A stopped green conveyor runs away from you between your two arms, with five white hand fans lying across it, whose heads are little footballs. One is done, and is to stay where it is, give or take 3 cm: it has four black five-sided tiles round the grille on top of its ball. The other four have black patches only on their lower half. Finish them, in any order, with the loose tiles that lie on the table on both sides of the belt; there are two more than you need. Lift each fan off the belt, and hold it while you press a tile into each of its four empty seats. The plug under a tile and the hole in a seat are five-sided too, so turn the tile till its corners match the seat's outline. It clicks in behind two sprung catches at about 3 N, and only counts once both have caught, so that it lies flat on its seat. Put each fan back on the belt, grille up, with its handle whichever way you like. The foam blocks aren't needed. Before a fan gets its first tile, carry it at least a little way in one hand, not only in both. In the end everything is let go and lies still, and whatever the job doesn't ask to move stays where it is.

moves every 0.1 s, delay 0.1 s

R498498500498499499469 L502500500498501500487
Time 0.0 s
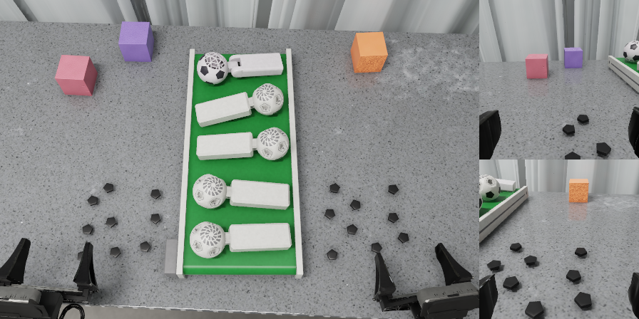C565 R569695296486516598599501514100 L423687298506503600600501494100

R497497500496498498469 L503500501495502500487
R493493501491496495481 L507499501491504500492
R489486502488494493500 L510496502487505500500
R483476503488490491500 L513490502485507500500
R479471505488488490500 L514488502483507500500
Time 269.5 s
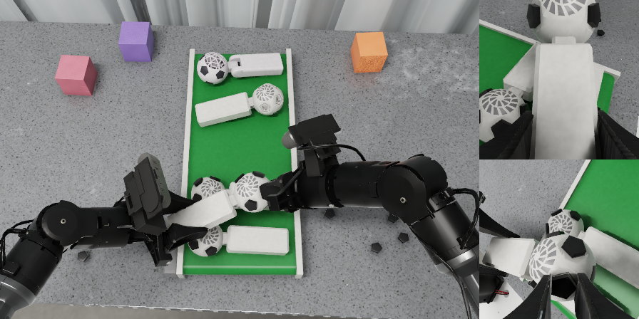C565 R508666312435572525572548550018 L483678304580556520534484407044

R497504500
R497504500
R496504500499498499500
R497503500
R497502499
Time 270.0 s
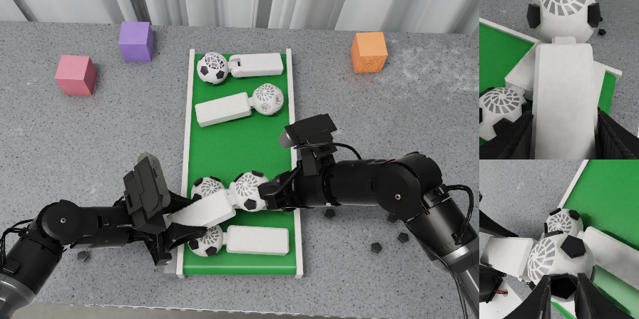C565 R507667313436573524572548550018 L482679305580556521535484408044

R498502499 L501499499
R498502499 L501499499
R498502498 L501499499
R498502498 L501499499
R499502498 L501499499
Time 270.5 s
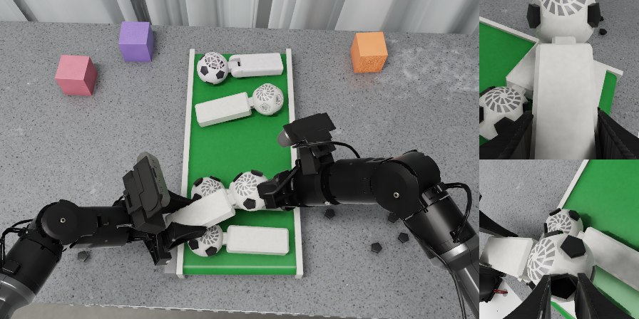C565 R507667313436573523572547550018 L482679305580556521535484408044

R499502499 L501499499
R499501499 L501499499
L501499499
L501499499
L501498499
R501499498500501501514 L501498499
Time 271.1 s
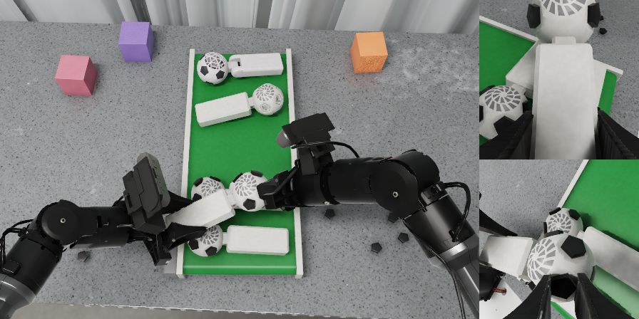C565 R507667313436573523572547551018 L482679304580557521535484408044

R502497498
R504496498501501501506
R505494498
R508491497502502502500
R511488496503503502500
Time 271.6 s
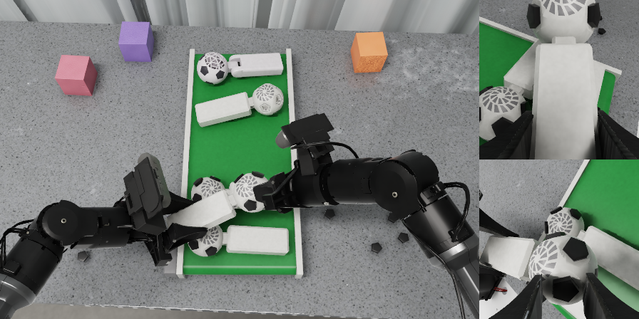C565 R507667313436573523572547551030 L482679304580556520535484408044

R509489496503503502500
R508491498502502502500
R507493499502502501500 L498502502
R506493500502502501500 L498503502
R506493500502502501500 L498503502
R507493500502502501500 L498502502
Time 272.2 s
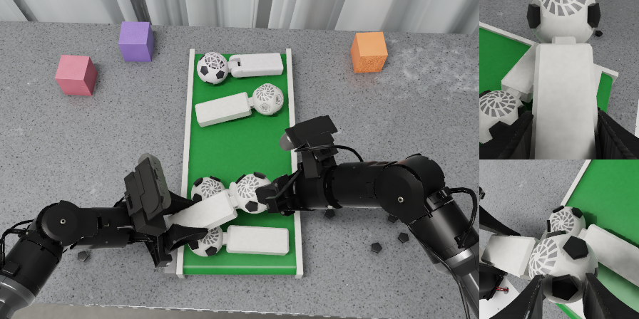C565 R508666311435572523572547551030 L483678304581556520533484407044

R506494500 L499502501
R504496501 L499502501
R502498501 L499502501
L499502501
L500502500
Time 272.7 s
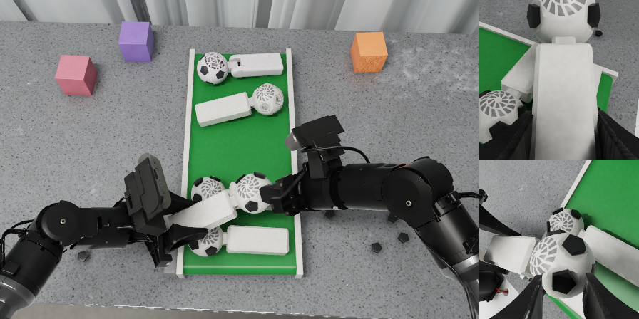C565 R509664311435572525572547551030 L483678304581556520534484407044

L500502500
hold
L499502501
L499502501
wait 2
R500501498499500500477
R500502495499500500477
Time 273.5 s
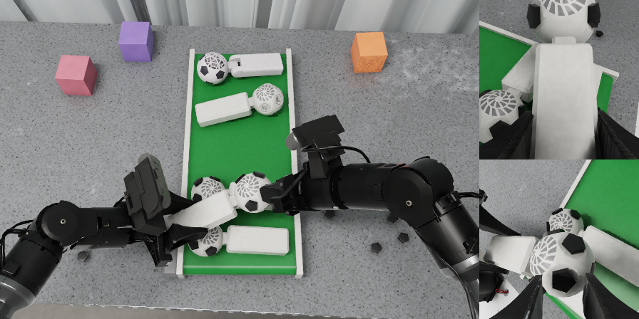C565 R509664311435572525572547551017 L483678304581556520534484407044

R499503496499500500490
R498503497
R496504499499499499500
R494505500499498499500
R493507501
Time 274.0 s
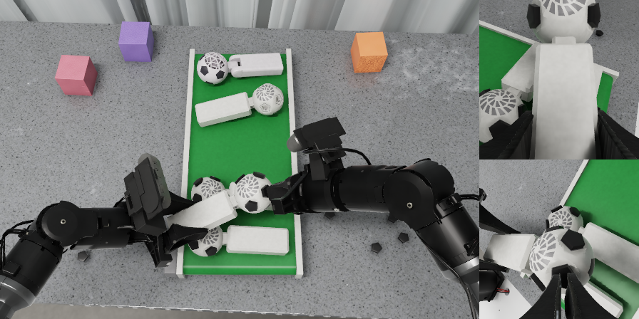C565 R509665311435572525572548550004 L483678304581556520534484407044

R493508502498498499500
R494507502
R495506502
R495504502
R495503501
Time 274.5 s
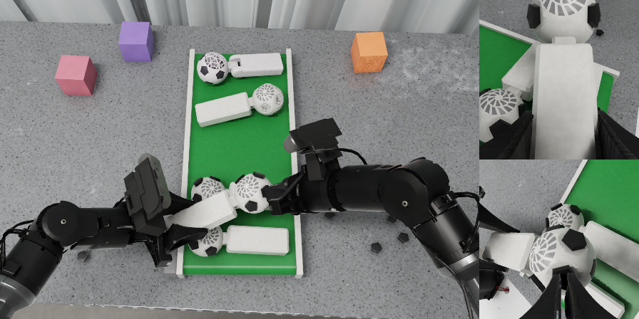C565 R509666311435573524572548550004 L483678304580556520534484407044

R495503501
R496503501
R497502500 L501498499
R498501500 L501498499
L501497499
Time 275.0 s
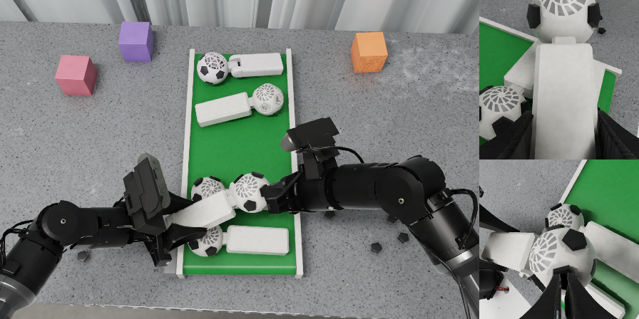C565 R508667311436573523572548550004 L482679304580557520535484408044

L501498499
L501498499
L501498499
L501498499
L501498500
R498502501 L501498499
R498503502499500499500 L501498499
R498503501 L501498499
R498503500 L502498499
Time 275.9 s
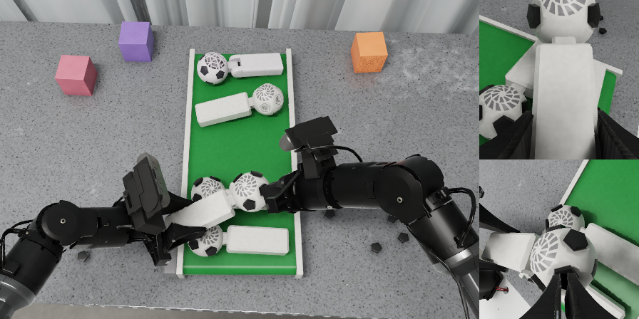C565 R508667312436573523572547551004 L482679305580557521536483408044

R499503499 L502498499
R499503499 L502498499
R499503499 L502498499
R499503499 L501499499
R499503499 L501499499
R499503499
R504497497500501501500
R509491496502502502500
R517482494505504503500
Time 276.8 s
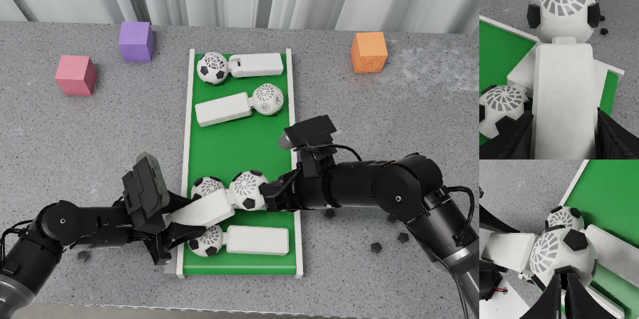C565 R508666312436573524572547551004 L482679305580556521535484408044

R523473492507506504500
R526474495510506504540 L498501501
R527480498511505503540 L496504502498498501490
R526498507513502499540 L498503510500499502490
R526512516515499496523 L501502517502502503490
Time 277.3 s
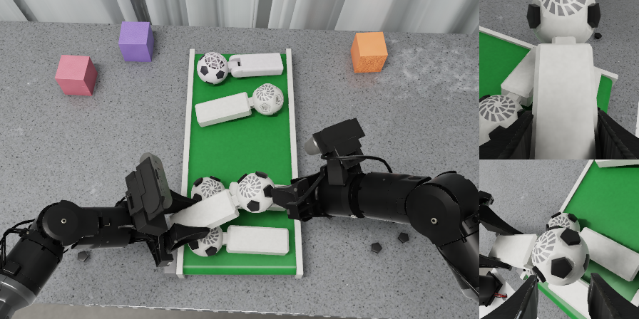C565 R515660310434567534572544553050 L484677304581555520533485407044

R526522523516498493511 L505501530505505504490
R526526525517497492500 L507503539508508505490
R523521521515498493500 L506504538508507505490
R522519519514498493500 L505506539509508505490
R522518518513498493500 L505507540509509505490
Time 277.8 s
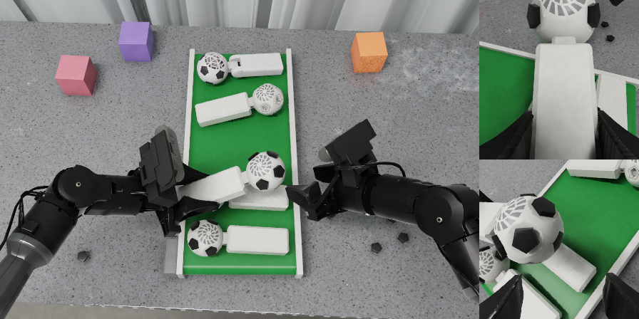C565 R523672318439567542572526564060 L487677318581556517524495403044

R522519518513498492500 L505508542510510505490
R517514513510499494500 L502506531507508504490
R517513512508500494500 L501508530508508503490
R518515512507500494500 L502509532508509503490
R519518512507500493500 L502510536510510503490
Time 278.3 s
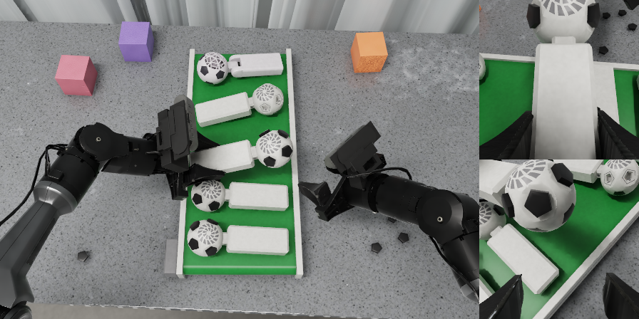C565 R529678324443565550571510570060 L490681333580558513511507401044

R517518511506499493500 L501515533507509503490
R516516509505500494500 L499519528505508503490
R511509505503500496500 L498519515501506502490
R508505502 L496518505498503502490
R505502501 L496507498
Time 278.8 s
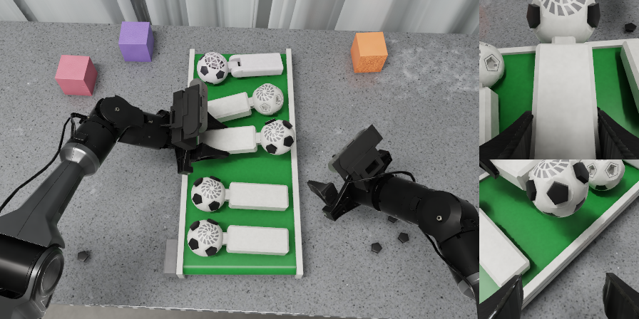C565 R533683327446565553570499571060 L492691344579561508502510401044

R505502500 L496498496
R505502500 L496493495
R505501499 L496492495
R503501499 L496492495
R502501498 L496492495
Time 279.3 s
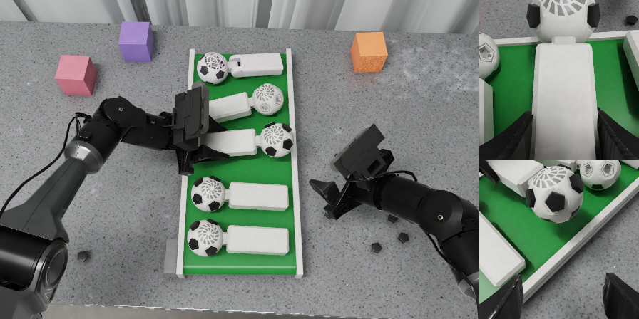C565 R534683328447565554571499571060 L492693345579561507502509400044

R501501498 L496498495500501500490
L497504496498501501490
R499500498 L499511497496501501490
R499499499 L499515497495500501490
L499517498495500501490
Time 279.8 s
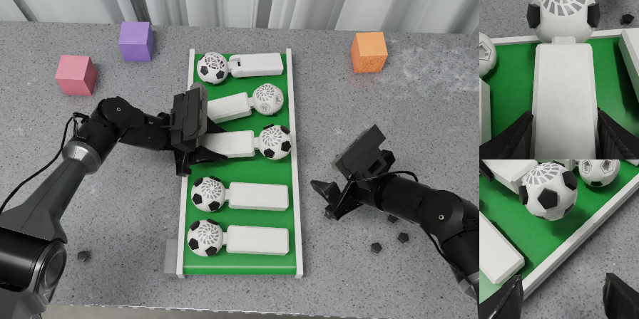C565 R535684327447566553571500571060 L491694344578562505500508400044

L499513498496500501490
L500511499497500501490
L500511499497500501490
L500512499496500501490
L500511498497500501490
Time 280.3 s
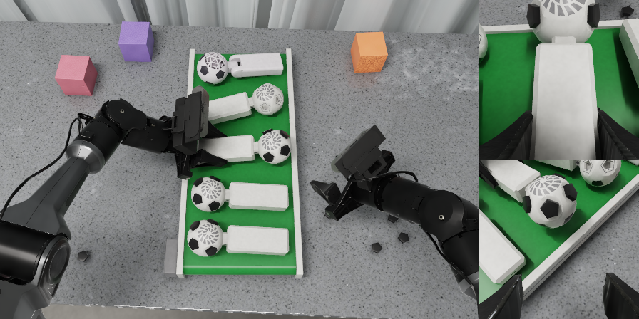C565 R535684327447566553571500571060 L491698344578563503500504400044

L499510498497500501490
L500510498497500501490
L500508498
L500507498
L500505498
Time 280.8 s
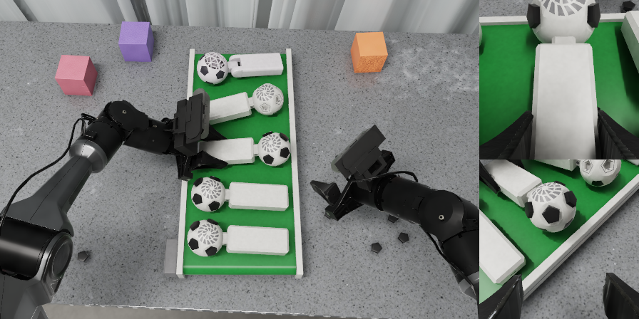C565 R535684327447566553571500571060 L491700343578563502500502400044

L500504498
L500504498
L500504498
L500504498
L500503498
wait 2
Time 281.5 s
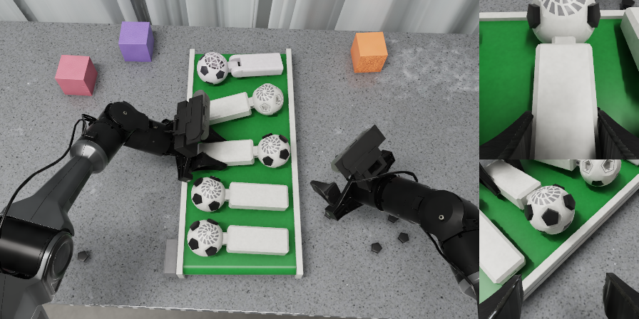C565 R534684327447566553571500571060 L491701343577563501500501400044

hold
R500502497498501500477 L499500500499500500515
R501505494495502500477 L500500500500500500515
R503511488490504500488 L500500500500500500514
R505516483486505500500
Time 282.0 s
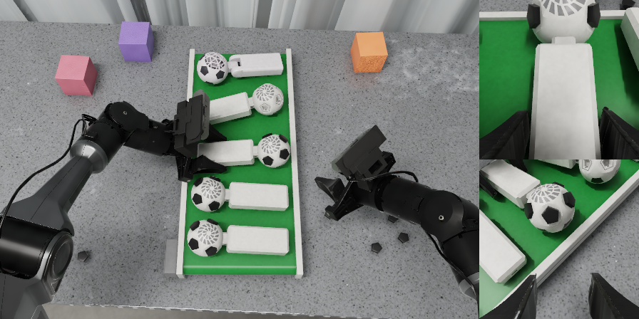C565 R535685326448568552572503569038 L491701343577563501501501400057

R508520479482508499500
R510523477480510498500
R514524476480512497500 L499494500501500499510
R516523477480513496500 L497488500503499499510
R519523478481514494500 L494480500505498498506
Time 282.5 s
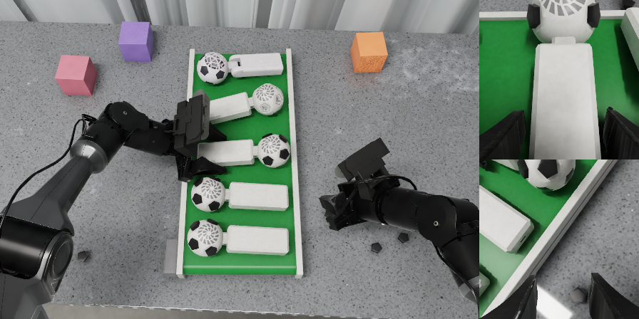C565 R539692318455580540582519555038 L490700343577563501501501400067

R521523478481515493500 L491472501507498498500
R524521479482516492500 L487466504509496497500
R525519480484517492500 L484463507509495497500
R527518481485518491500 L486469520507492495500
R528517482486518490500 L490477533504490494500
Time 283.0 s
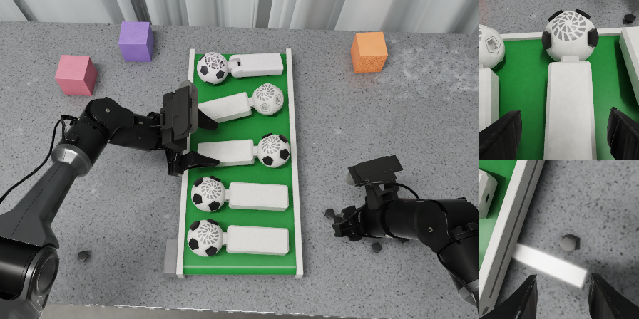C565 R546698310469591528593522529038 L486688345579561511505511401068

R528516483488517490500 L494485543502489493500
R527514484489516490500 L496493549500488492500
R524512487491513490500 L496498545499489493500
R527512486491514489500 L497503540498490494500
R530512486491516488500 L499505536499492495500
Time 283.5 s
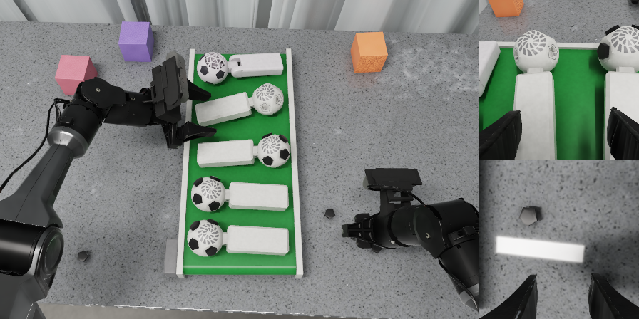C565 R554700305483596522598517504038 L485687360582554520517509402068

R525510489493512490500 L500502525500494496500
R522514491492509490500 L502504518500496498500
R520518492491506490500 L503505512499497499500
R517518493492504490500 L503503510
R515521493490502491500 L502499507
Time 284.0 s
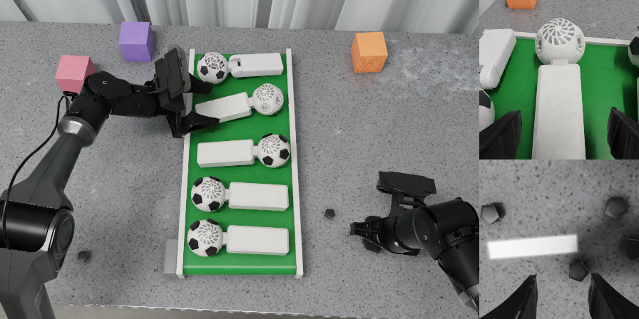C565 R559702303492598518599511488038 L485692365582554520521504402068

R513522494490500492500 L501495506502498499500
R513521493490499492500 L501492506503498499500
R512517493492498493500 L501492506503498499500
R512513493494498493500 L501492505503498499500
R512512493495498493500 L501492505503498499500
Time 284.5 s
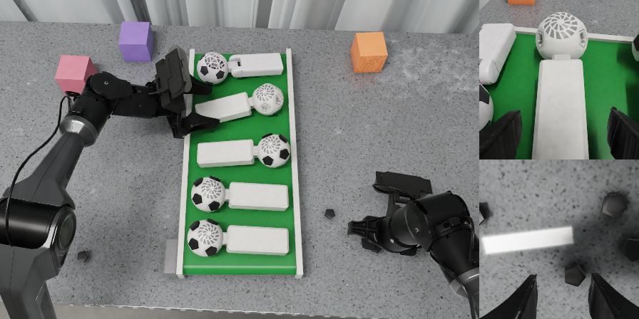C565 R559705303493599513599508487038 L485693366582554520521504402068

R512512493495498493500 L501493504502498499500
R512512493495499493500 L501494503
R510509495495499495500 L501495501
R507508496495499496500 L501497500
R504509497495499498500 L500498500
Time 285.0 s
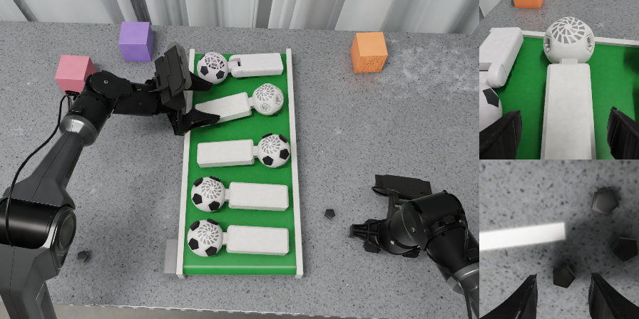C565 R561708302498600509599503488038 L486692367582553522523506403068

R502507498497499498500 L500498499
R501507498496499499500 L500498500
R501508499496499499500
R501506499497499499500
R501503499
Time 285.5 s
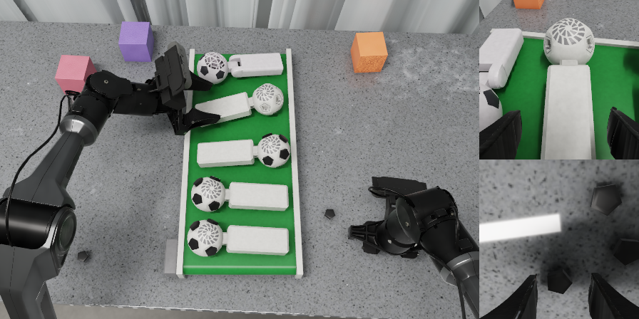C565 R562711301500600504599500488038 L486691367582553522523505403068

hold
hold
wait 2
L503504500
L506509500499502500500
L508513500498502501500
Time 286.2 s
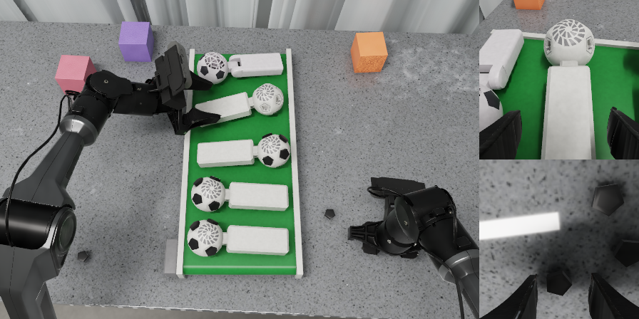C565 R562711301500600503599500489038 L486691367582553522523506403068

L509517500497503501500
L506517500497502501500
L504517500497502501500
L503516500497501501500
L503516499497501501500
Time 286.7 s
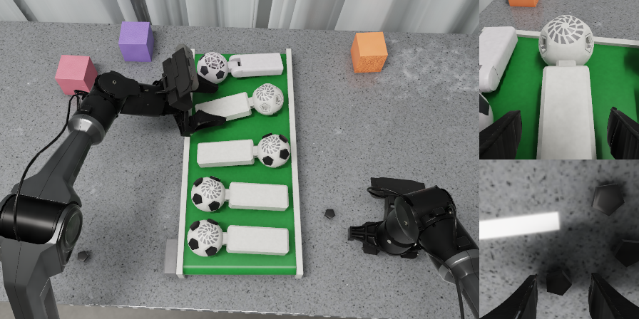C565 R562711301500600503599500489038 L488695368582553520521504402068

L503513499
L503513500
L502515500497501501500
L502515500497501501500
L502513500
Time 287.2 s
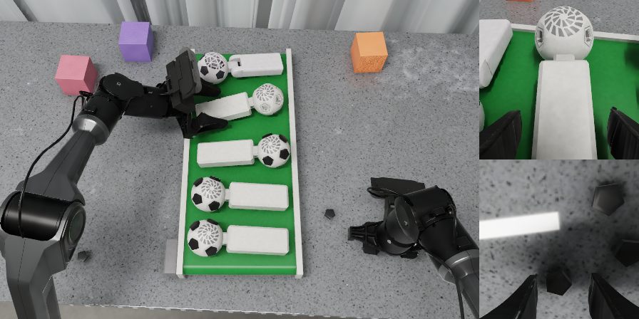C565 R562711301500600503599500489038 L489698368582554518521502402068

L501509499
L501507499
L500506499
L500506499
L500506499
L500506499
L500504499
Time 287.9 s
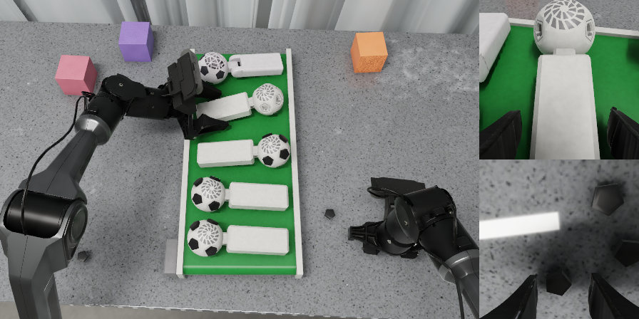C565 R562711301500600503599500489038 L490699367582555518520501402068

L500503499
hold
hold
hold
R500500500500500500476 L500501499500501500460
R500500500500500500476 L500501499500501500460
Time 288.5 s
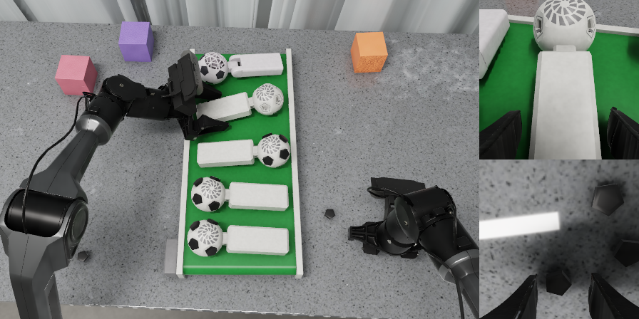C565 R562711301500600503599500489027 L490700368582555517520501402055

R500500500500500500487 L501500499500501500460
L500500499500501500460
L500500499500501500460
L500500499500501500460
R500500500500501500506
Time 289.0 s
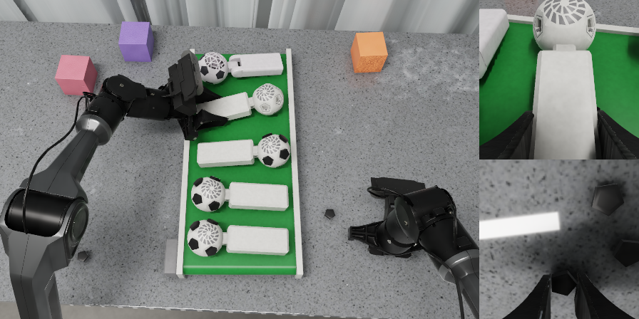C565 R562711301500600503599500489018 L490700367582555517520501402044

hold
L500491500502500499490
L500483501504500499490
L500471501507500499490
L500459501510499498490
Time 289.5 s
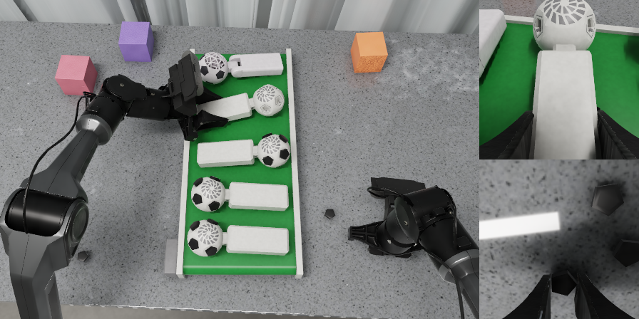C565 R562711301500600503599500488018 L490699367582555516519501402044

L501453496514501501490
L502453492516502503490
R500497501501500500500 L502458485518504508490
R499494501503500501500 L502464481519505511490
R499490501505499501500 L500468479521505513490
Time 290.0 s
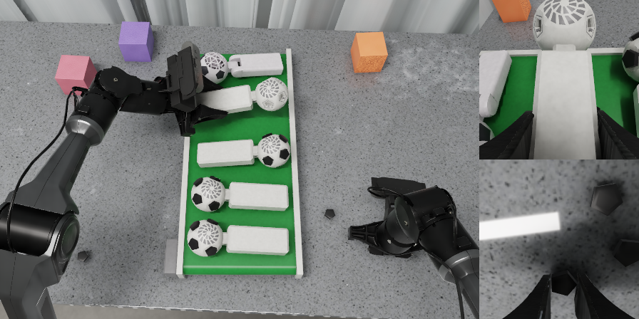C565 R562711301500600503599500488018 L491685362580557520510520403044

R498486502507499502500 L498471480521504514490
R496482503508498502500 L496471482522503514490
R495480504509497503500 L494471485523503513490
R490478507509495503500 L493470486524502513490
R485476510510493504500 L492470487524502512490
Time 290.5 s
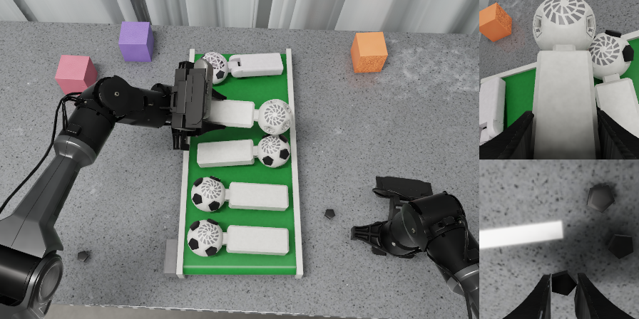C565 R561706301498599511599503489018 L490674350570567525490544411044

R479476513510490505500 L492473487524502512490
R475475514510488505500 L493475488524502512490
R472475514510487506500 L495479488524503512490
R469474515511487506500 L496482489524504512490
R468473514511487506500 L498487489524505512490
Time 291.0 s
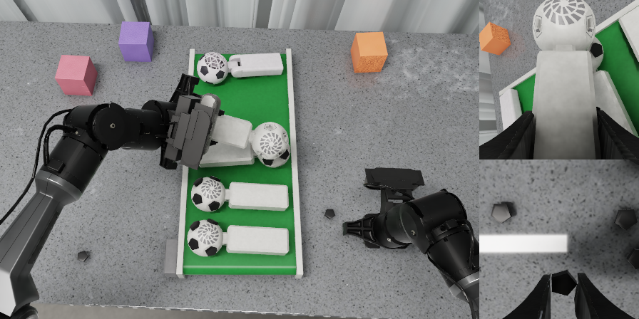C565 R554699305492598519600507502018 L489666338561571534468561428044

R467472514511486506500 L500490489524505512490
R467471514511486507500 L502492490524506512490
R466471513511486507500 L502493491524507512490
R465472512511487507500 L503493492524507511490
R465472511511487507500 L503493493524508510490
